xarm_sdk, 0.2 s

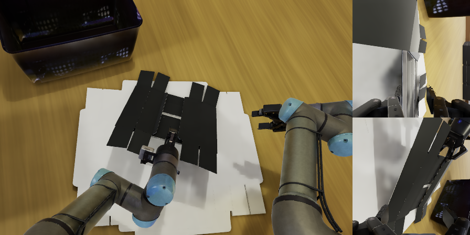R 538 -471 270, 23 74 -64, 18 61 77, 85. L 520 -173 181, 78 -24 -58, 55 -17 82, 40. Camera 136 -5 1114, 43 -18 -88, -8 -98 16
right.set_servo_cartesian([537.6, -471.2, 269.5, 129.7, 0.3, 163.1])
right.set_gripper_position(824)
left.set_servo_cartesian([520.1, -172.6, 180.6, 125.2, -0.2, 73.0])
left.set_gripper_position(392)

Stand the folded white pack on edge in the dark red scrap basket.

left.set_servo_cartesian([522.1, -172.2, 184.5, 125.0, -0.2, 72.9])
left.set_gripper_position(391)
